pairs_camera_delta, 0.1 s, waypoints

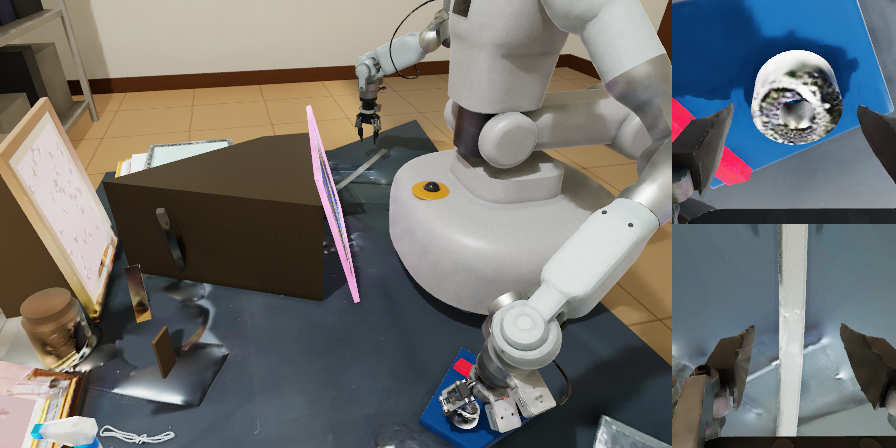R 130 -337 1844, 4 81 59, 87 27 -42, 56. L 248 353 879, -9 65 75, -95 17 -26, 81. Camera 818, 0 -84 -54

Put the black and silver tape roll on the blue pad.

R: position x=+0 y=+0 z=+0 rotation rx=+0.0 ry=-0.6 rz=-0.7 grip=+1 | L: position x=+5 y=-39 z=-48 rotation rx=+0.0 ry=+0.4 rz=+0.8 grip=+2
